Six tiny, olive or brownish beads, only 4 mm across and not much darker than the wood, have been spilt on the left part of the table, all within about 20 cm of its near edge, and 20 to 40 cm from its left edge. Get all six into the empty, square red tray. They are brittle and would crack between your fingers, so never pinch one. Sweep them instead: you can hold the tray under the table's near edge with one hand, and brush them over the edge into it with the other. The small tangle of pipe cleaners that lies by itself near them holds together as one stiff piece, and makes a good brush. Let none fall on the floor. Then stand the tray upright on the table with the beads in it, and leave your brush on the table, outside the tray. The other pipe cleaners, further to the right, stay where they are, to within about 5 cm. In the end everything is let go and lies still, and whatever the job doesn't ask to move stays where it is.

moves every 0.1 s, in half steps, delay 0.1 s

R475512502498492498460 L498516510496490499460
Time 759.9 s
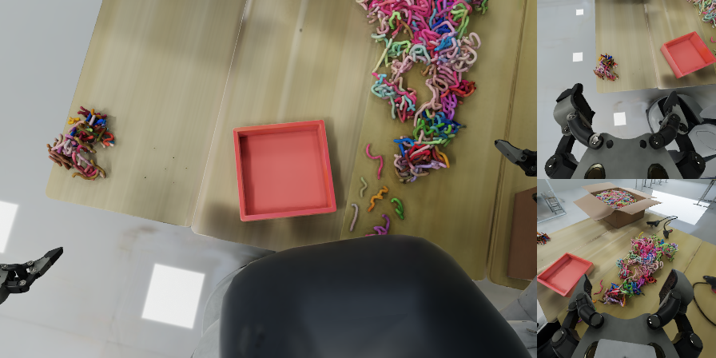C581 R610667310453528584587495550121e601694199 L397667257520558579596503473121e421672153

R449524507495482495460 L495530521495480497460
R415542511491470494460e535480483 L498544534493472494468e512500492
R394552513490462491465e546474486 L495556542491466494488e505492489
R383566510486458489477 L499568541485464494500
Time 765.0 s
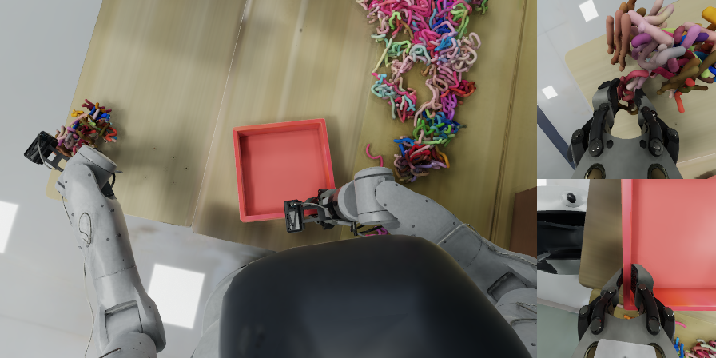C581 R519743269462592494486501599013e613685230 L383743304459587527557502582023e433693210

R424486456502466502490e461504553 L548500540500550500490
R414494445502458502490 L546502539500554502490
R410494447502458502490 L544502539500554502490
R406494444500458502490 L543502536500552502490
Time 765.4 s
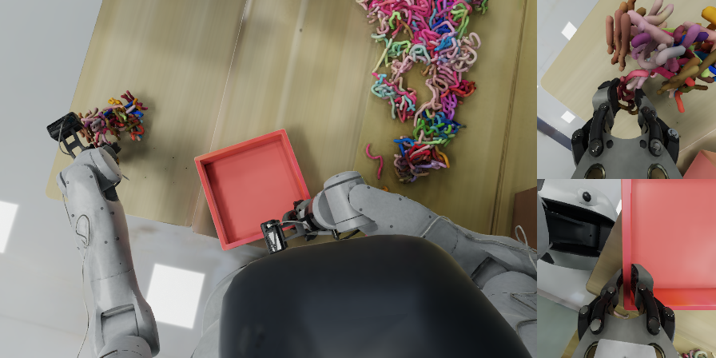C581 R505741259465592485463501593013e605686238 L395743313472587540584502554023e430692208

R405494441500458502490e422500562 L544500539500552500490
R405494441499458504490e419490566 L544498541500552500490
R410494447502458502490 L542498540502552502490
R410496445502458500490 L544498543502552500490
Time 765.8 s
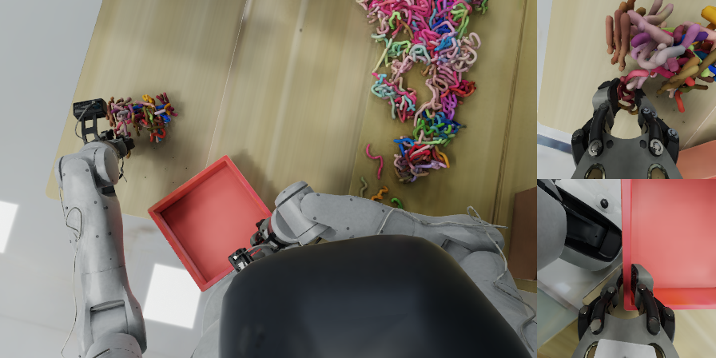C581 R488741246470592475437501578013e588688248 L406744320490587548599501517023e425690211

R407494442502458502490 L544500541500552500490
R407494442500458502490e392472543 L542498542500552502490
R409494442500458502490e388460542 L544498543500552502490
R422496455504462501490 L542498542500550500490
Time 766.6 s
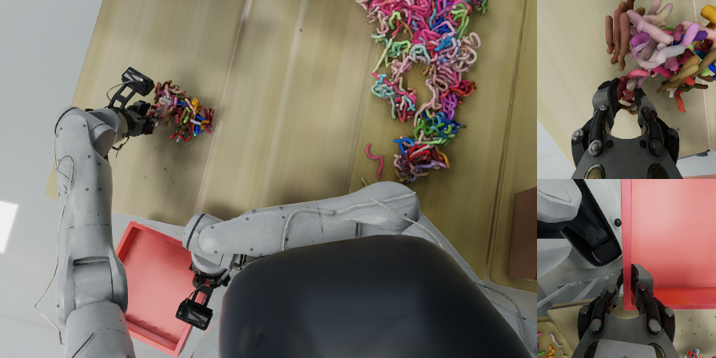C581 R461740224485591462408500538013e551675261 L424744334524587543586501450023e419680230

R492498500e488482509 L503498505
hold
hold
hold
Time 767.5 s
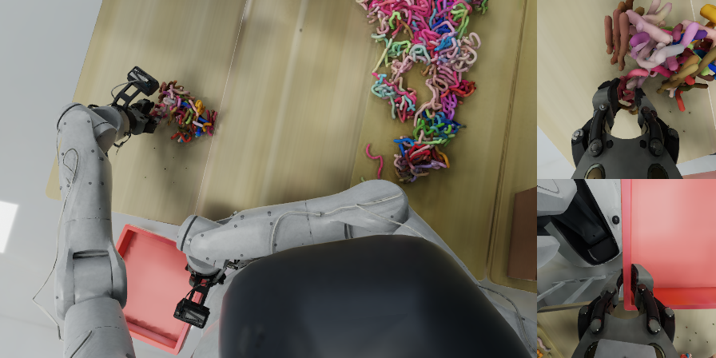C581 R458748224486592463406499534013e546672261 L425747335527587542582502443023e419678232

R506604499 L485522458e470504462
R506602493 L480510442e458506441
R504582493e467502474 L475508431
R501564494e466494480 L477508431
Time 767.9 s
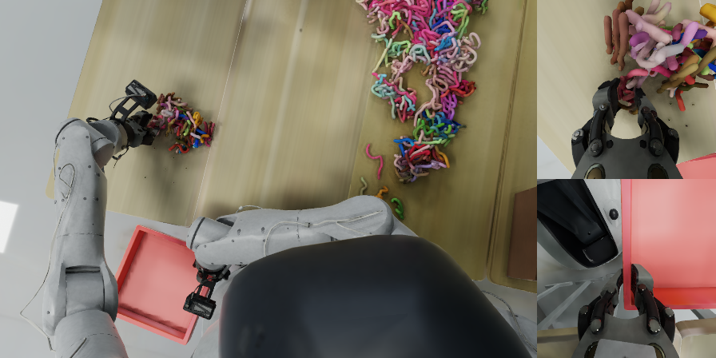C581 R458766225486592464406499534013e542676256 L423749328527586542582503443023e415679226

R490542506502512498490 L476508433
R479530510502528498490 L474506433
R468510505498544500490 L477506431
R459498507498554502490 L477508431e462482440
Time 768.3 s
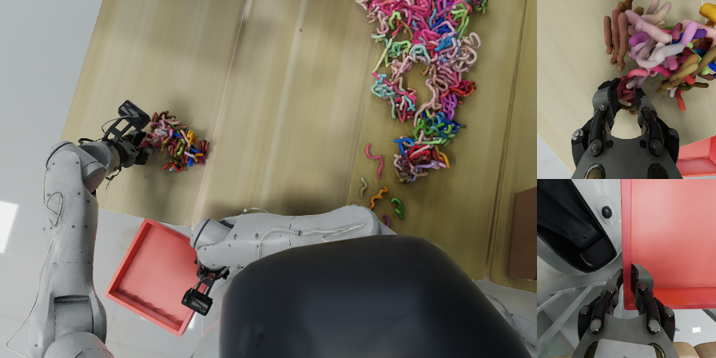C581 R455776227482593467412500548013e538678251 L419749314527587542582503442023e409680212

R457494509498556502490 L476508433e460476442
R459496509496556501490 L477508431
R459494507496554501490 L479506432
R462496506498550500490 L477506431
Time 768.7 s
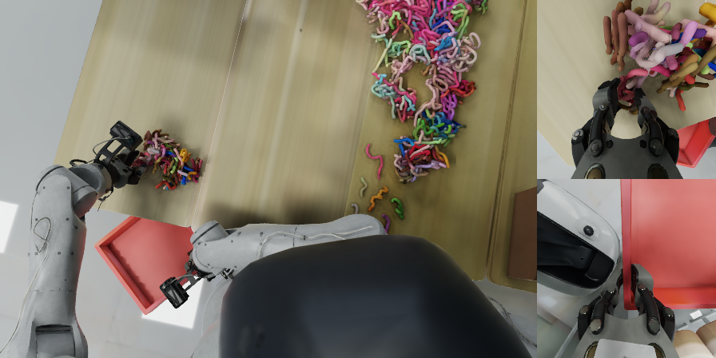C581 R445775232469592477439499579013e540682247 L416749302527586543582503442023e402677200

R469496501498538500490 L477506431
R476494497498526502490 L477506431
R488498497498512502490 L479508432
R497500495 L479506432
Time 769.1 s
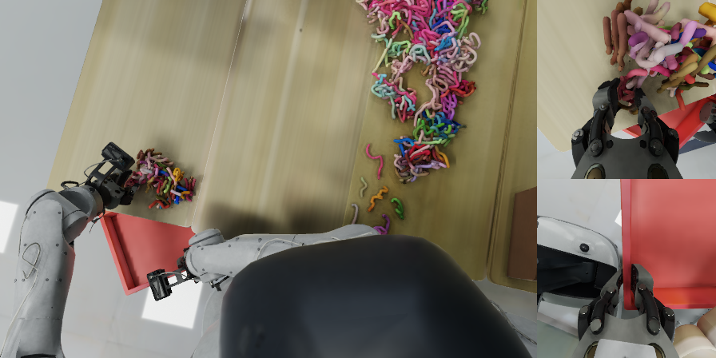C581 R439775234464592485460500592013e539684243 L412749290527586543582503442023e398672189

L477506431e478458454
L477506431e477456456
Re502508490 L477506429
Re503508488 L479508430
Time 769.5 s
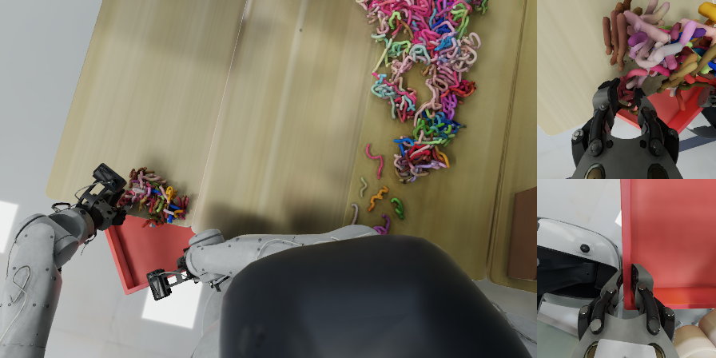C581 R438775234464592485461500592013e539684242 L408749278527586543582503443023e395665179

L479508432
L479506430
L477506429
L477504431
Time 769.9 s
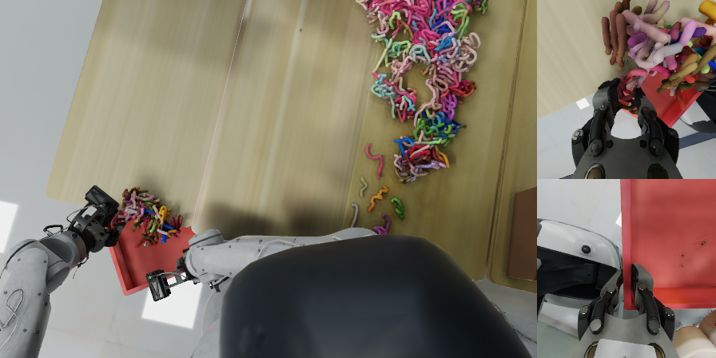C581 R438775233464592484461501592013e539685241 L404749265527586543582503443023e393658171

L475480457
L473456486496500499490
L457462546500496500490
L441482587500494502490e466498576
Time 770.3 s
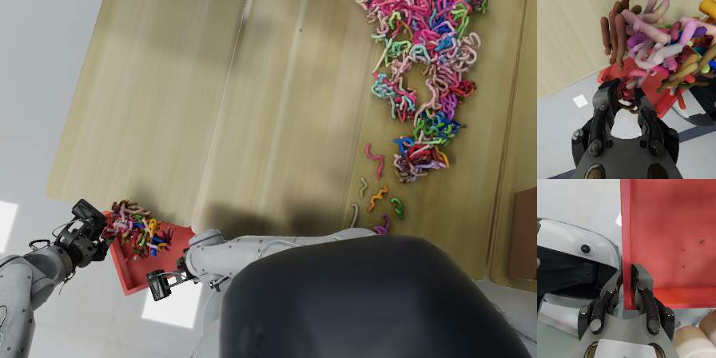C581 R438775233464592484461500592013e539685241 L399745260527587541582501443023e392652168

L436488609502492502490e470512594
L433486612502492502490
L451490589502494500490
L463488574504494501490
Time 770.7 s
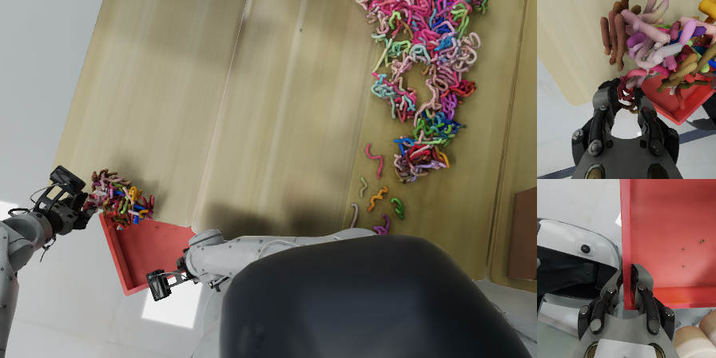C581 R438775233464592484461500592013e539685241 L387743278524588542585501448023e388655183

L483496537
L494496515
hold
hold
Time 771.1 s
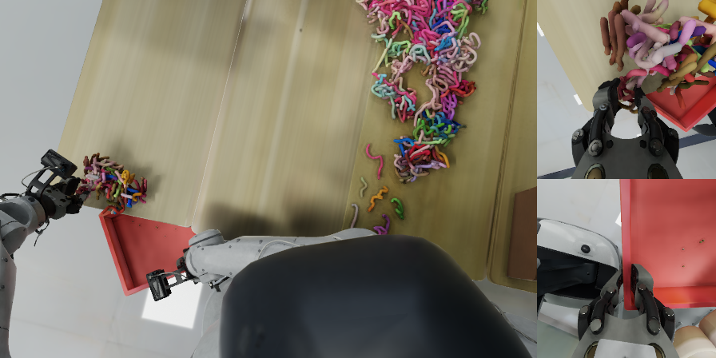C581 R438775233464592484461500592013e539685241 L384742285523587543586502450022e389659189

hold
hold
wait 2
R509500496500488500490 L503500521
R520500492500474500490 L509500543
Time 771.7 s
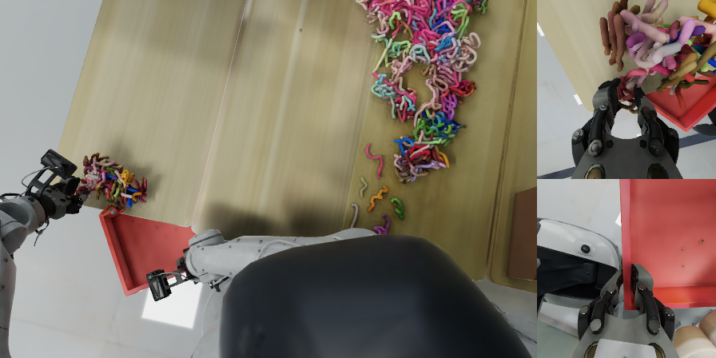C581 R439775233464592483459501591013e540685242 L383742286523587543586502450022e389659190

R532502495502458500490 L515498567
R540504495504448501490 L517498578
R545506494504446499490 L515500567
R547506492502444498490 L512506548e506504545
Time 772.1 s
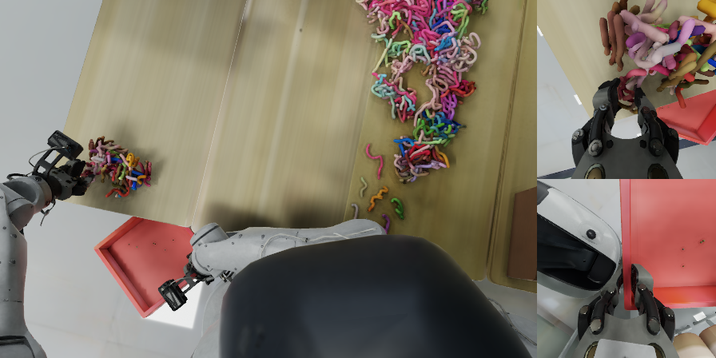C581 R446775228471592472432501573013e541683246 L386743298523587543586502449022e392665199

R545504494502444500490 L505518524e502498529
R542504495502446500490 L500524510
R529490498502460498490 L499528504
R518476502504476499490 L504528501
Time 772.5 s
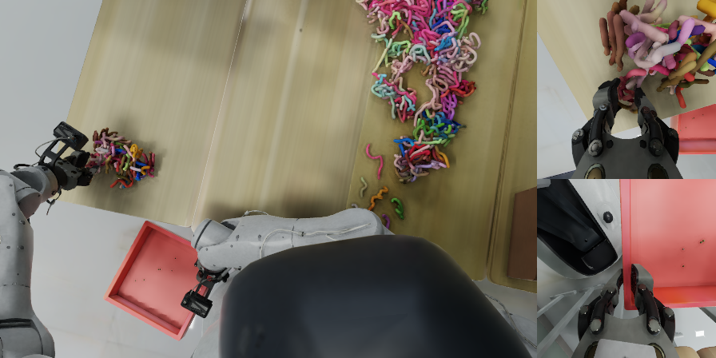C581 R457775224484592463409501542013e540679251 L387747302523587543586502449022e393666205

R505446503502488502490 L502516500
R503426503e517466549 L500504500e491488502
R496408507e516454555 L500502500500500502540e489484502
R500402510 L497502497500500502540
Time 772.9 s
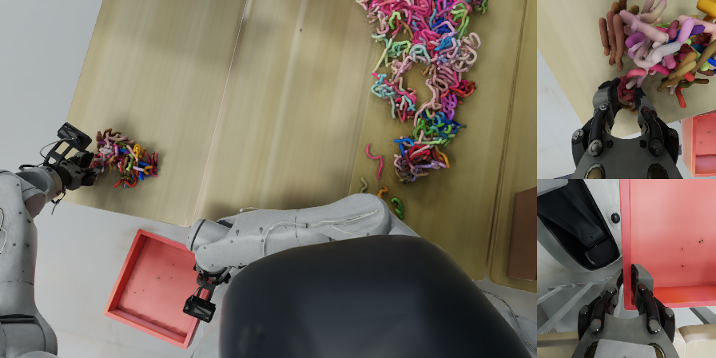C581 R459764223487591462406501535013e542674258 L387750303523587544586502450026e394666207

R500398510 L500500498500500500535
R498398510 L500498500500500500515
R530420531502518500490e549444556 L497478493
R562442553502534500490e589450561 L494454488
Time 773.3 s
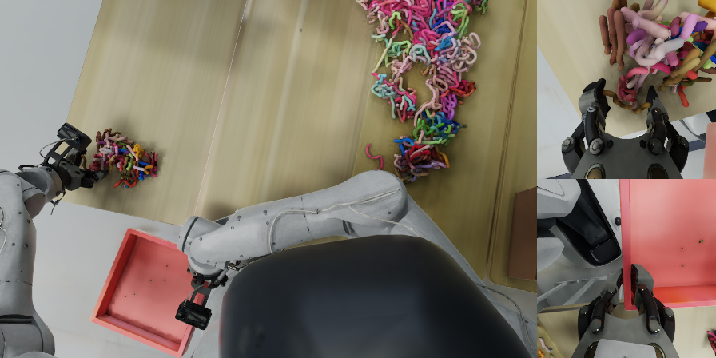C581 R459744223486591462407501537013e547665267 L387749302523587543586502449064e392664206

R599480578504544499490 L485428484e464446467
R612500583502552498490 L484418480e461434464
R621506583500554498490 L485432478
R618506584500554500490 L492450482
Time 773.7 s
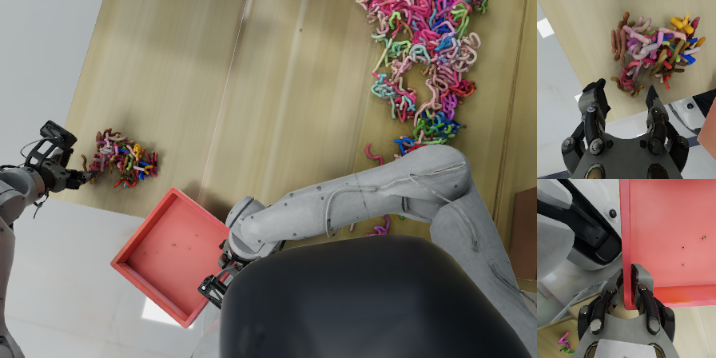C581 R476739237474592470424500565013e571660274 L385735299523587544586502450064e387656201

R618506584500556500490e658506464 L496474491
R619504583500556498490e652506446 L497492497
R620506577498556500490
R618508578498556500490
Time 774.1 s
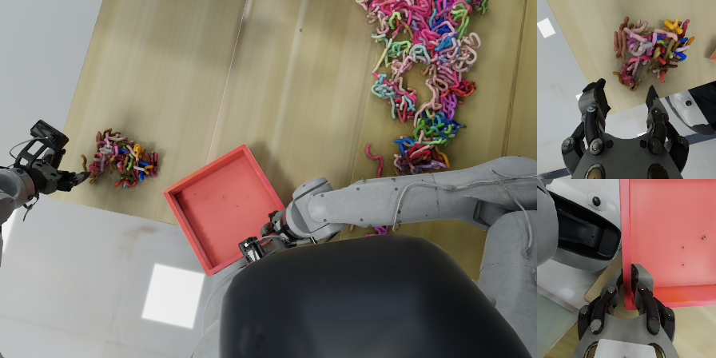C581 R498740255465592482454499589013e601660268 L384730298523587543586503449064e385651198

R608508574498552498490
R598508565500546498490
R559524538500528500490e545504455
R529542517500512500490e514520473
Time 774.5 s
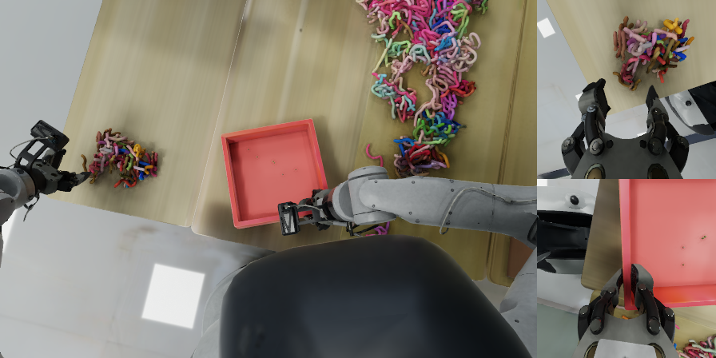C581 R517742270462592495485499599013e619656258 L384730298523587543586502449064e385651198

R506542499
R502534498 Le496488501
R502520498 Le496488501
R505510497
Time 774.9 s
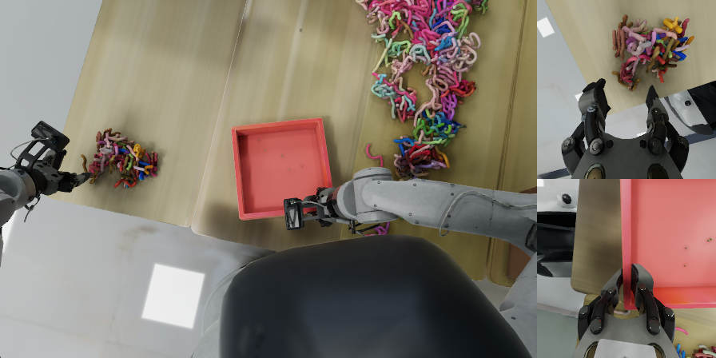C581 R519748272461592496488499599013e620659255 L384730297523587543586502450064e384650198

R504506499
R504506499
R504506499
R503504497
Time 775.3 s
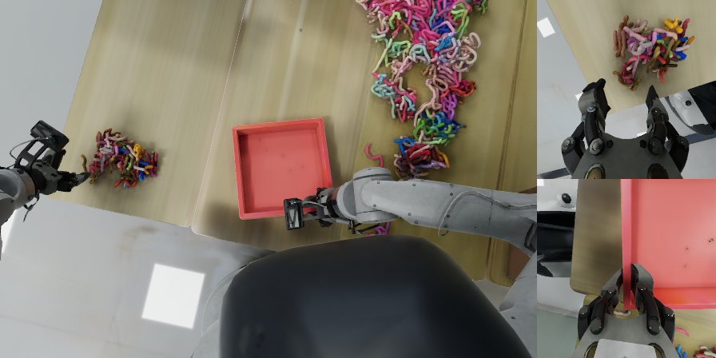C581 R519749272461592496488499599013e620659255 L384730298523587543586502450064e384650198

R502504498
hold
R500502498500502500534
R500500498500500500534
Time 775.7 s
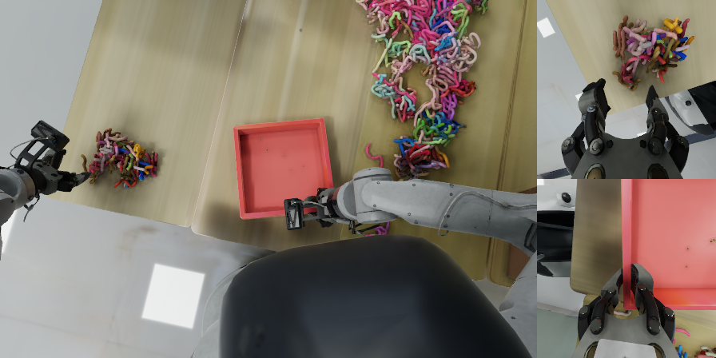C581 R520749271461592496489500599016e620659255 L384730298523587543586502449064e384649199

R500498500500500500527
R500498502500500500508
hold
hold
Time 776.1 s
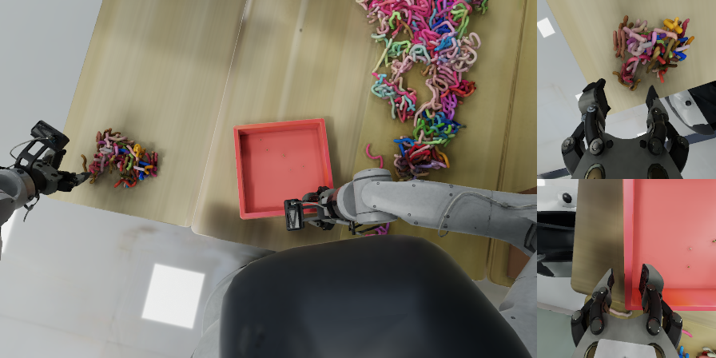C581 R520749271461592496489500599045e620659255 L384730298523587543586502450064e384649199

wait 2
R500478502
R500458500
R499436504
R499426504
R499434506
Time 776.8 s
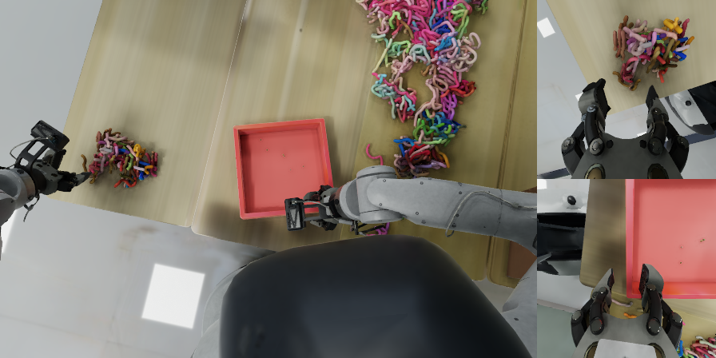C581 R520740270462592495489501599045e622656255 L384730298523587543586502450064e384649199

R499448506
R499472504e506500493
R500490502e501506494
hold
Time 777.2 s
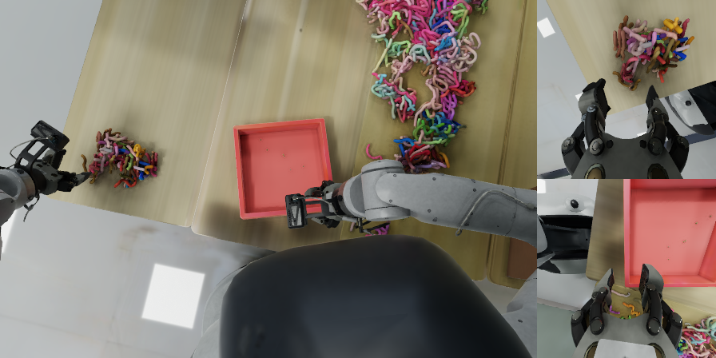C581 R520732272461592496489500599045e624653254 L384730298523587543586502450064e384649199

hold
hold
hold
hold
hold
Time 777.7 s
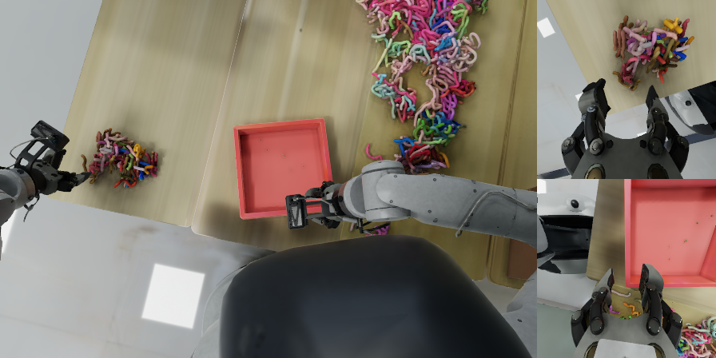C581 R520732271461592496489500599045e624654254 L384730298523587543586502450064e384649199

hold
hold
hold
hold
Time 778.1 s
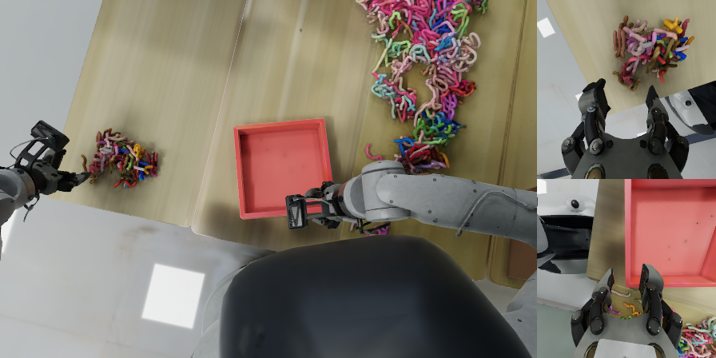C581 R520732271461592496489500599045e624654254 L384730298523587543586502450064e384649199

hold
hold
hold
hold
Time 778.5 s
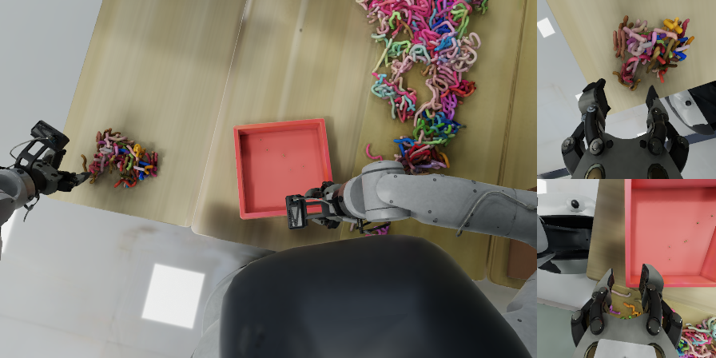C581 R520732271461592496489500599045e624654254 L384730298523587543586502450064e384649199

hold
hold
hold
hold
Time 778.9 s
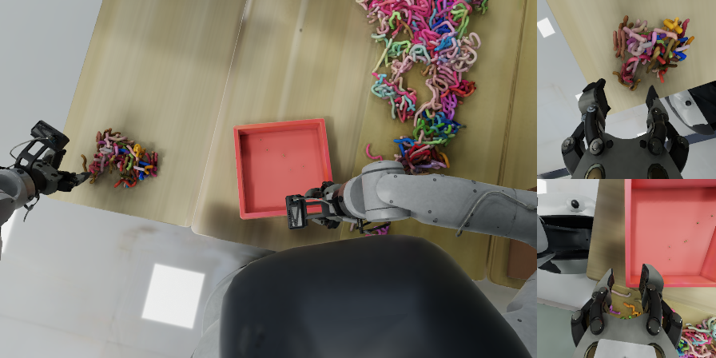C581 R520732271461592496489500599045e624654254 L384730298523587543586502450064e384649199

done
